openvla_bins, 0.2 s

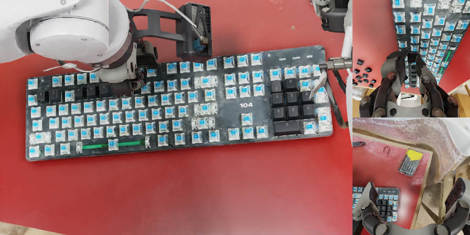R 213 -154 695, 9 -62 78, 97 -13 -21, 121. L -53 -57 868, 22 22 95, 5 97 -24, 13. Camera 848, -22 -28 -94

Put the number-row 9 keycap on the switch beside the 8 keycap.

128 128 128 128 128 128 255 129 132 128 130 128 128 15
